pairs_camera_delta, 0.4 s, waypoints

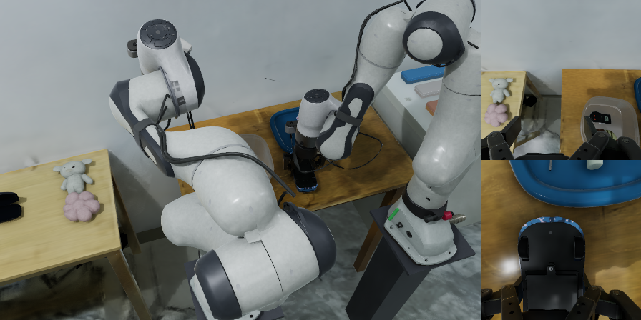R 211 45 1460, 0 64 76, 99 -9 7, 71. L -208 -164 1118, -15 19 97, 95 -25 19, 87. Camera 1164, 0 -64 -77

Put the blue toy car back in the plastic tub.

R: position x=-8 y=-58 z=-70 rotation rx=-0.8 ry=-0.2 rz=-0.3 grip=-40 | L: grip=+1
